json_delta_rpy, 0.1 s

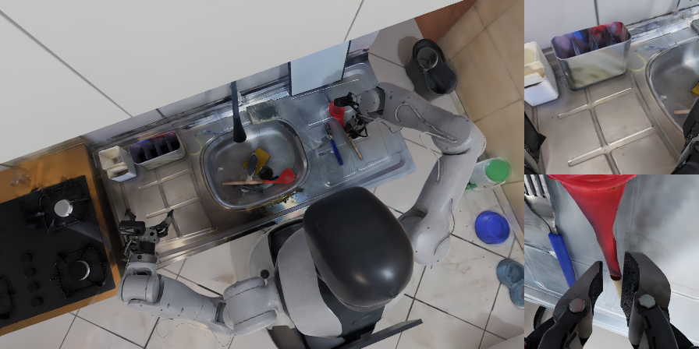R 395 -310 27, -17 28 -95, 2 -96 -28, 15. L 352 453 271, 90 -34 -28, -36 -93 -2, 121. Camera 194 137 1345, 13 -5 -99, -35 -94 0

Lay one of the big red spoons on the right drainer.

{"right": {"position": {"x": 0.3, "y": 0.1, "z": -1.9}, "rotation": {"roll": -0.2, "pitch": 0.3, "yaw": -1.0}, "grip": 0.00}}
